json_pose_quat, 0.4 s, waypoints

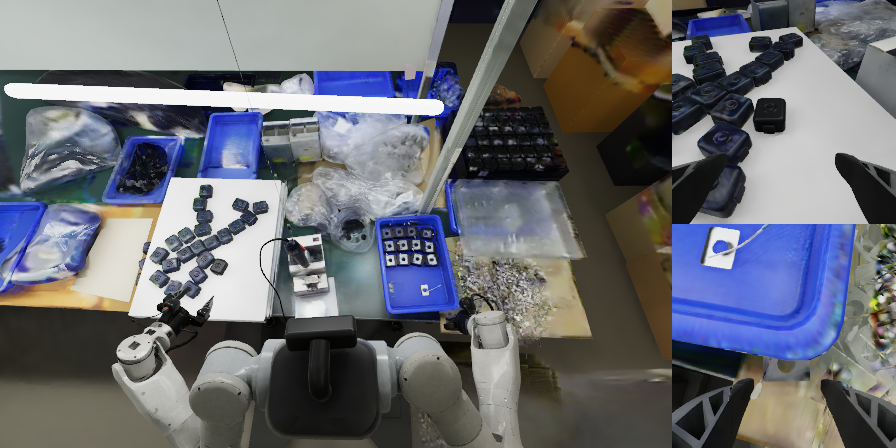R 166 -443 34, 34 7 -94, 18 -98 -1, 51. L 256 405 183, 77 -32 -56, -39 -92 -1, 82. Camera -21 -28 1197, 45 -1 -89, -5 -100 -1
{"right": {"position": [0.166, -0.443, 0.034], "rotation": [0.020, -0.981, -0.090, -0.173], "gripper": 0.051}, "left": {"position": [0.256, 0.405, 0.183], "rotation": [0.089, 0.865, -0.175, 0.462], "gripper": 0.082}}

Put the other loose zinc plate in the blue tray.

{"right": {"position": [0.179, -0.442, 0.014], "rotation": [0.018, -0.980, -0.093, -0.173], "gripper": 0.052}}
